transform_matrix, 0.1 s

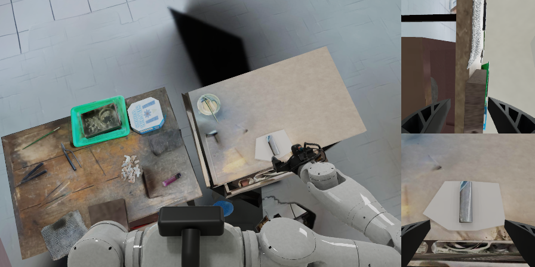R 321 -342 103, 55 21 -81, 35 -94 0, 88. L -20 354 13, 91 36 -21, 19 8 98, 53. Camera 39 -23 1246, 31 1 -95, 0 -100 -1
right matrix: 0.756 0.354 0.550 0.321 0.288 -0.935 0.205 -0.342 0.587 0.003 -0.809 0.103; gripper: 0.088
left matrix: -0.369 0.191 0.909 -0.020 0.929 0.082 0.360 0.354 -0.006 0.978 -0.208 0.013; gripper: 0.053

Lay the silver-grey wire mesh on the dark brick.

right matrix: 0.757 0.352 0.550 0.321 0.287 -0.936 0.204 -0.342 0.587 0.003 -0.810 0.103; gripper: 0.089
left matrix: -0.418 0.200 0.886 -0.034 0.909 0.090 0.408 0.396 0.002 0.976 -0.219 0.011; gripper: 0.042
